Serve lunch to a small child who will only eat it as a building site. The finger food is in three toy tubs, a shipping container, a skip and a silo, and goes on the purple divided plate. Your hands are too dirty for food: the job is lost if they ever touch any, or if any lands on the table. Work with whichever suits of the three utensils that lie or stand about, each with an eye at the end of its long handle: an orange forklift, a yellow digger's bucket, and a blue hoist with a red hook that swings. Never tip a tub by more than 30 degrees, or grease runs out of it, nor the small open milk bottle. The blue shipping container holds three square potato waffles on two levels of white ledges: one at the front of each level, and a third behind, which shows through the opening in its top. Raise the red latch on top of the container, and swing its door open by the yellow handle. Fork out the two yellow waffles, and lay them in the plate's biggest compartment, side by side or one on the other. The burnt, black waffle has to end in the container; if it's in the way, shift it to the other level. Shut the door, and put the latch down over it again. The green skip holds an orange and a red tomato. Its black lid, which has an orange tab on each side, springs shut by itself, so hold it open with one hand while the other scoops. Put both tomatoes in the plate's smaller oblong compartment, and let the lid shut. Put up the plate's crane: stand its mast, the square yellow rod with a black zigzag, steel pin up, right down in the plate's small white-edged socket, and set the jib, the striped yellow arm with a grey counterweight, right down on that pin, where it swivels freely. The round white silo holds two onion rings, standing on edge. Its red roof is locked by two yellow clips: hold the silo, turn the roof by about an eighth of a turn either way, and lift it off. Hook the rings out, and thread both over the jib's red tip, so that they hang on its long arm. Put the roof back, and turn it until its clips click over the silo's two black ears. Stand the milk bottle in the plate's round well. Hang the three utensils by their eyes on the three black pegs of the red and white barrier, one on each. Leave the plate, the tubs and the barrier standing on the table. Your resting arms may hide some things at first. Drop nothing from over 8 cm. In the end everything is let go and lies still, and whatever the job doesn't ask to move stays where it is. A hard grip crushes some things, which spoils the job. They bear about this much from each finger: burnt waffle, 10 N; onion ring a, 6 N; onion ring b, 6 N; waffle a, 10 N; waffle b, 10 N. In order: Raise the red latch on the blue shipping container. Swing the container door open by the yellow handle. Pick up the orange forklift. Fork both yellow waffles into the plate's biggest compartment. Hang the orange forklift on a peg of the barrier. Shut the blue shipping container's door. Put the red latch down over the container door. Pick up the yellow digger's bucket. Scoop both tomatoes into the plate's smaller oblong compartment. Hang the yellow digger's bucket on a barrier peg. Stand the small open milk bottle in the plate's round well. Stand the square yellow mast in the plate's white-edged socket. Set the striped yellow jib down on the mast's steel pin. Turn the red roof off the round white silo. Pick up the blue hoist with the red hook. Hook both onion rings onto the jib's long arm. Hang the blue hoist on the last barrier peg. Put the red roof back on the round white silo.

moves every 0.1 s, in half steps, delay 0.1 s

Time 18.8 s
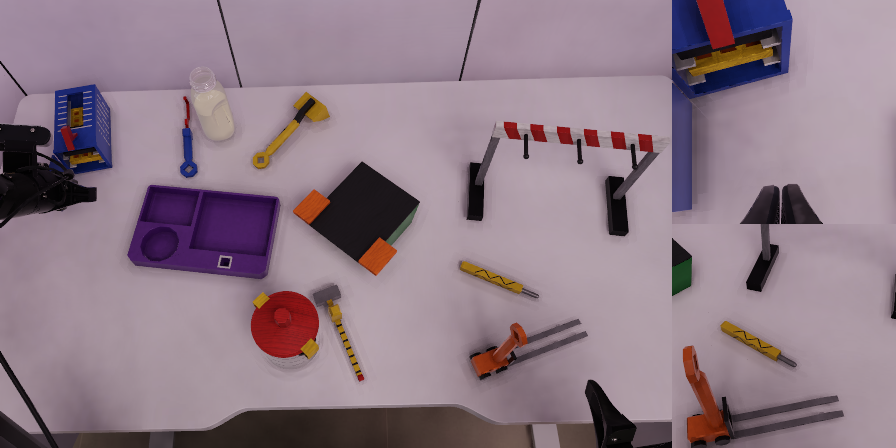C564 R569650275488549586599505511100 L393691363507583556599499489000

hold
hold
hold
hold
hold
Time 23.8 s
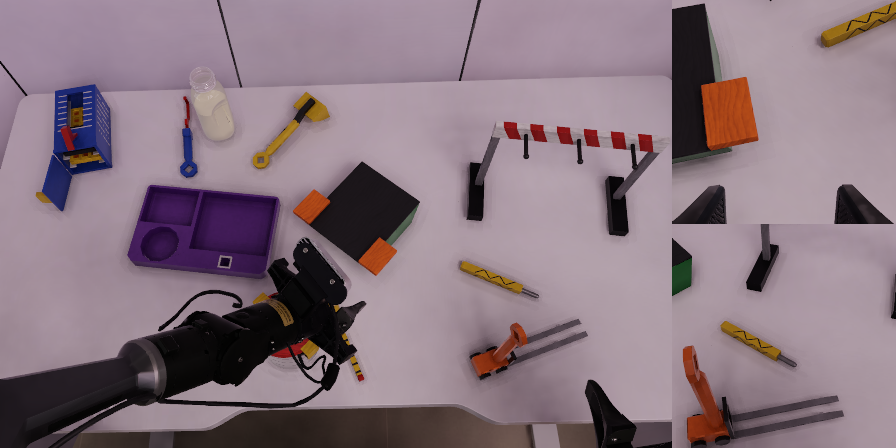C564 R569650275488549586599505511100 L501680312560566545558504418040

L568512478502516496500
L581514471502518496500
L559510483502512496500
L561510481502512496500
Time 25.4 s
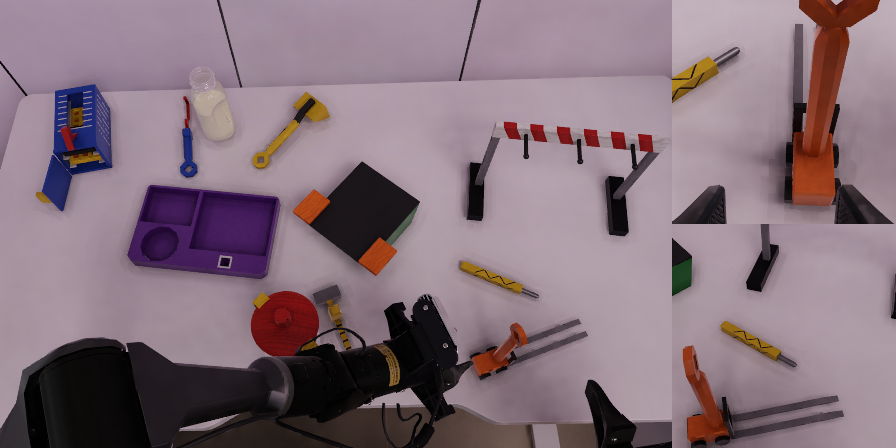C564 R569650275488549586599505511100 L536689296575559528535500406040

L527504495500504494500
L526502493
L526502493502504496500
L524502495
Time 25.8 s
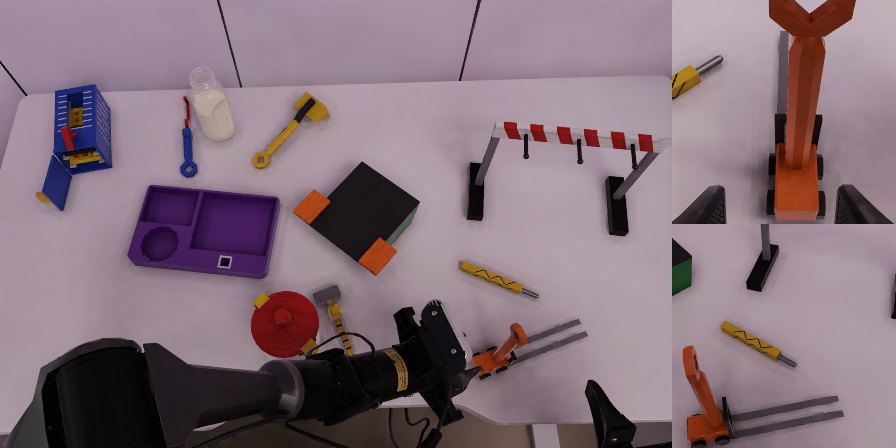C564 R569650275488549586599505511100 L538689295577558527534500406040

L518502500
L514500501
L510500502
L510500502
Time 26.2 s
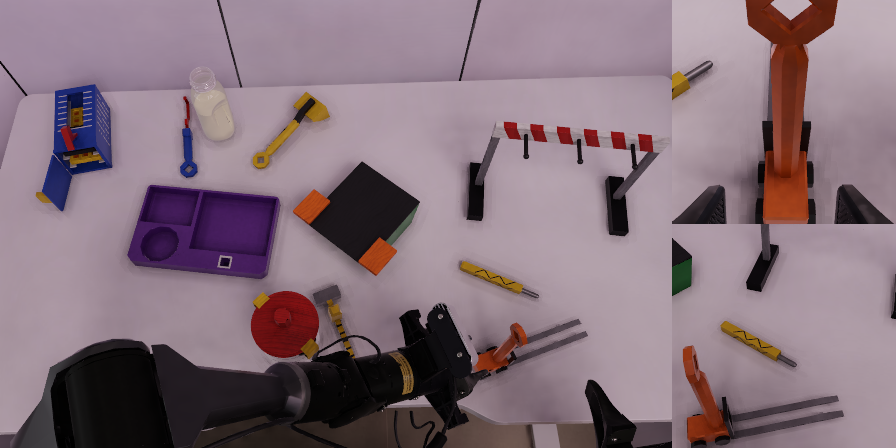C564 R569650275488549586599505511100 L539689294577558527533500406040

L510500502
L510500502
L510500502
L510500502
L508500503
L507500502
L505500503
L507500502
L505500503
L505500503
L505500503
L505500503
L505500503
L504500502
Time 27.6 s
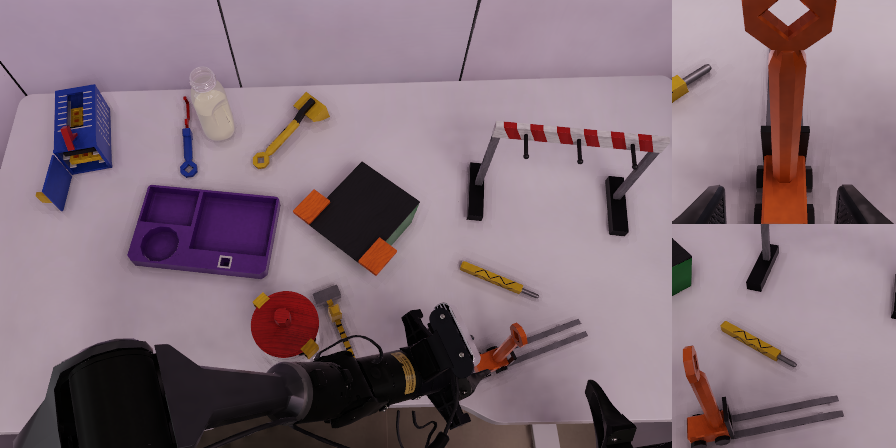C564 R569650275488549586599505511100 L540689294577557527533500406040

hold
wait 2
L519510507
L533520511
L537524512
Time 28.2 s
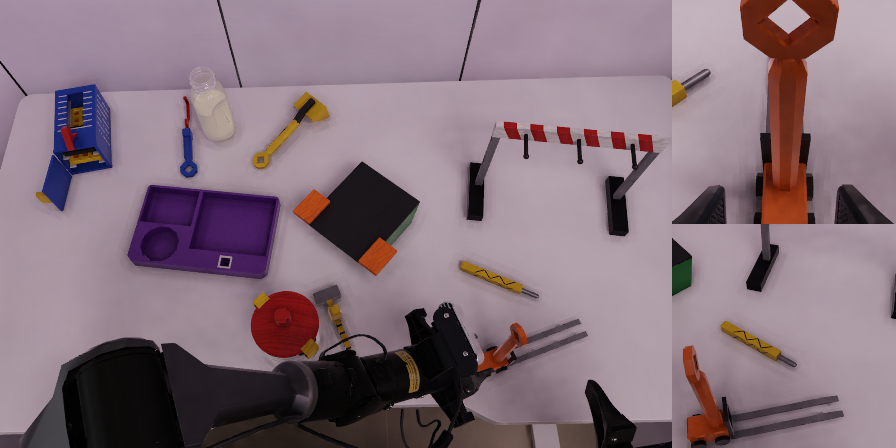C564 R569650275488549586599505511100 L543691295578557527533500406040

L532522509499502498500
L528516508
L522512507
L518510508
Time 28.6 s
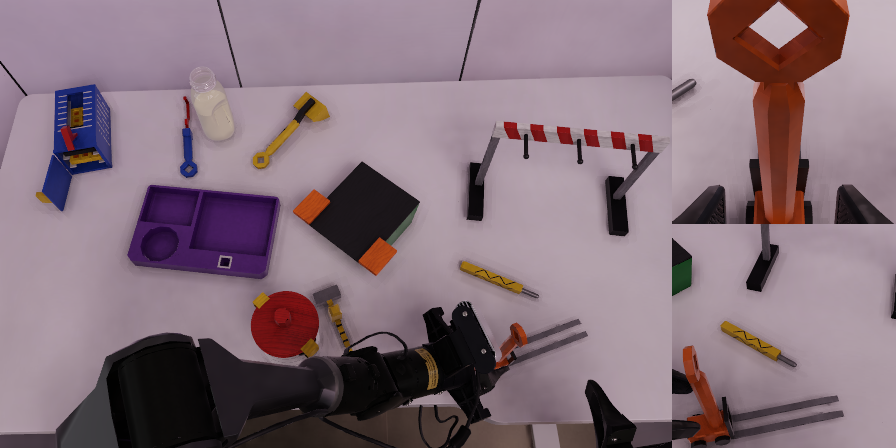C564 R569650275488549586599505511100 L548694296578557526531500405040

L509506508
L507508508
L508508509
L509510508
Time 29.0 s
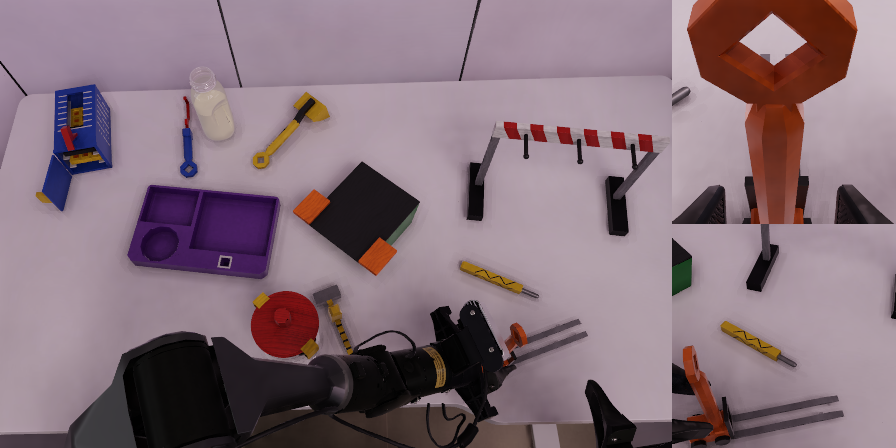C564 R569650275488549586599505511100 L551696297579556526531499405040

L511510509
L505508506
L501504504
L498502504498498501460
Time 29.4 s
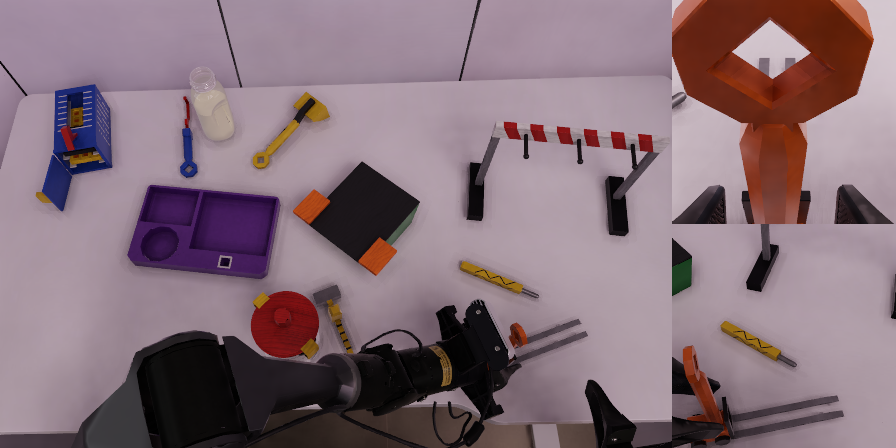C564 R569650275488549586599505511100 L552697298579556526531499405040

L498502504498498501460
L497502503500498503476
L495504504500498503487
L497504503498498501487
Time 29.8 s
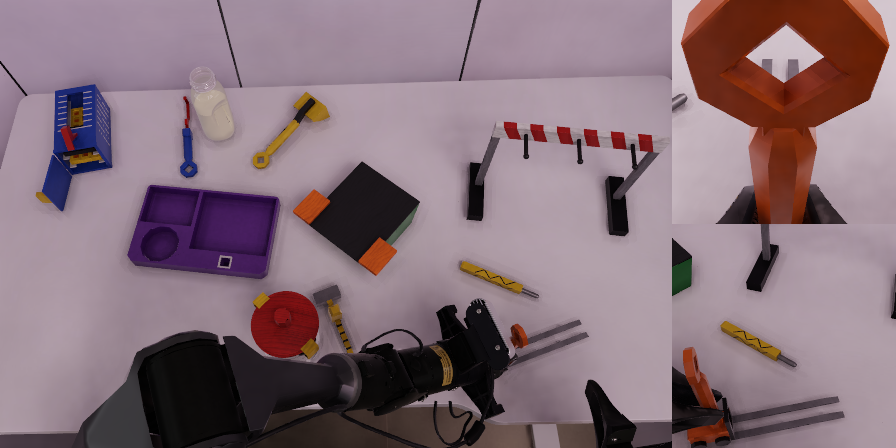C564 R569650275488549586599505511100 L552696298579556526532500405014

L496504501498500501487
L496502501
L496502501
L496504501
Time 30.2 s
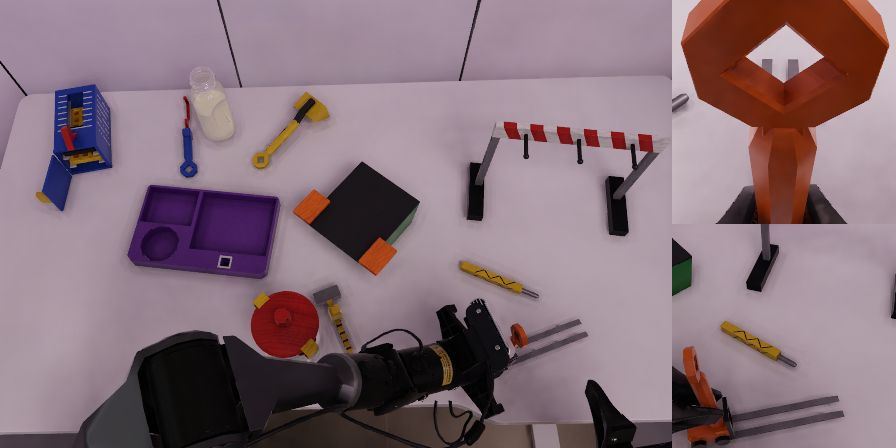C564 R569650275488549586599505511100 L552696298579556526532500405014

L496504501
L496502501
L496502501
L496504501
L496504501
L496504501
L497502503
L496502501
L496504501
L496504501
L497502503
L497502503
L496504501
L496504501
L496502501
L497502503
L497504503
L496502501
L496502501
L496504501
L496504501
L497502503
L496478501
L496454501
L481450503504504502490
L473452508507510499490
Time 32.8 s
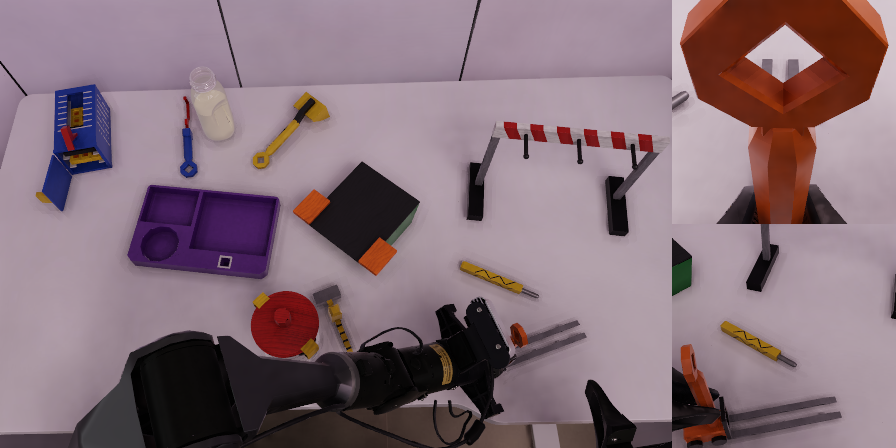C564 R569650275488549586599505511100 L551693298578557525531499405014

L462464512509514498490
L455480510507516499490
L454486511506516498490
L458486510503518495490
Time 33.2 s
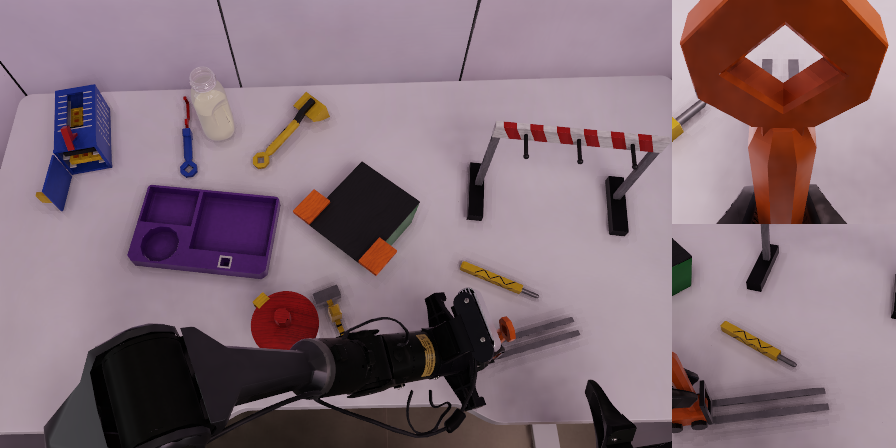C564 R569650275488549586599505511100 L545690299580557521523504403014

L460486509500518494490
L460486506500518494490
L459488504500520497490
L457488506497520497490
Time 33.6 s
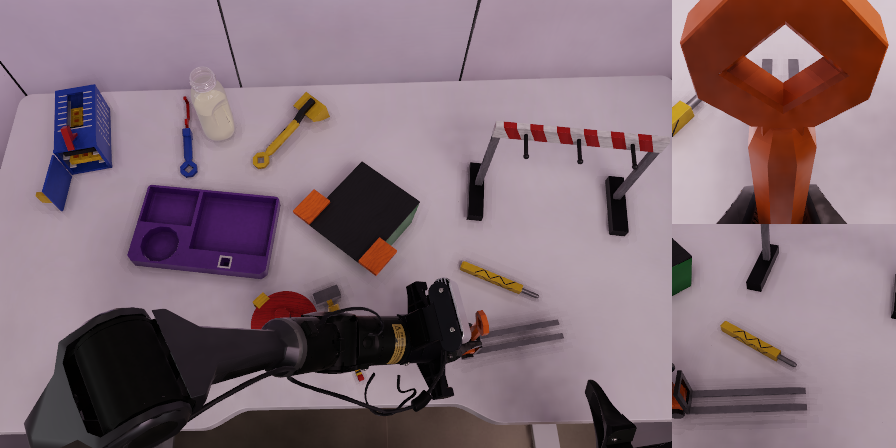C564 R569650275488549586599505511100 L539690301582555513513504401014

L458488507496520498490
L459488504494520500490
L460504503494516502490
L464520502494516502490
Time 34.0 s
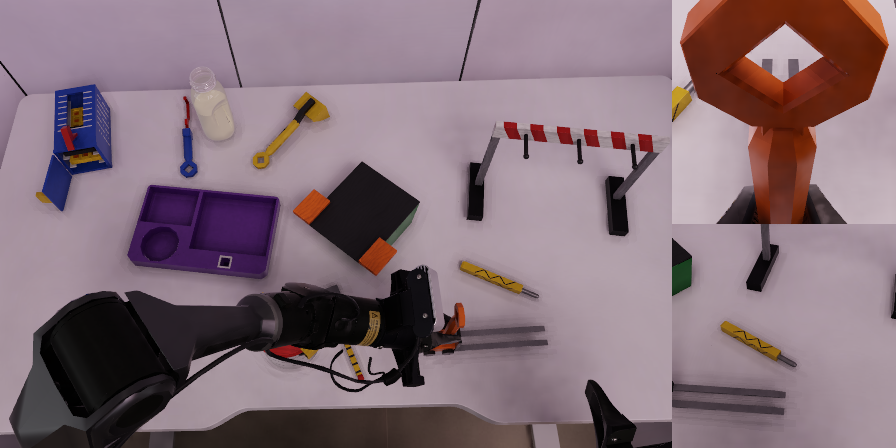C564 R569650275488549586599505511100 L532690303583556502501501400014

L476530500496510501490
L487538498
L492534497
L496526498
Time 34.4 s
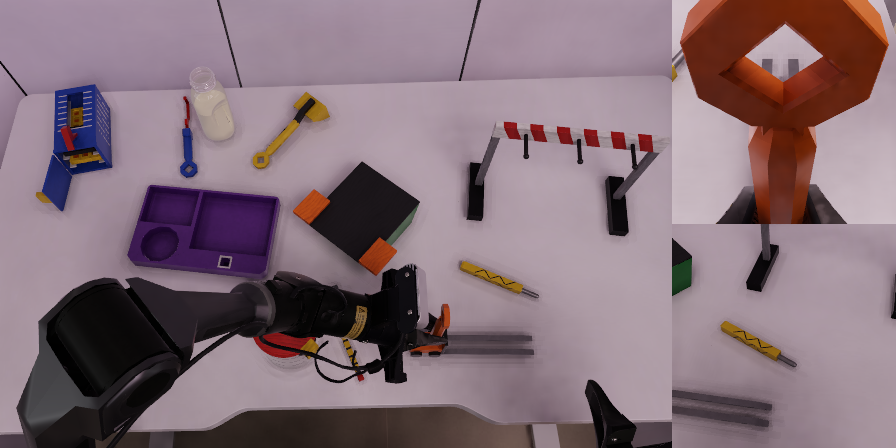C564 R569650275488549586599505511100 L530695302582557497496500400014

L496514501
L496506501
L496502501499498498531
L494504500500498500531
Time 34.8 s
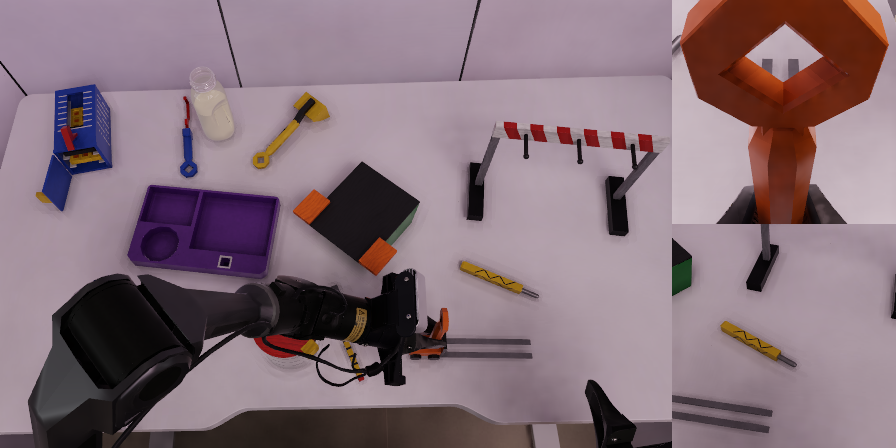C564 R569650275488549586599505511100 L530696302583556497496500400021

L493504501498498501523
L493506501
L493506501
L493506501
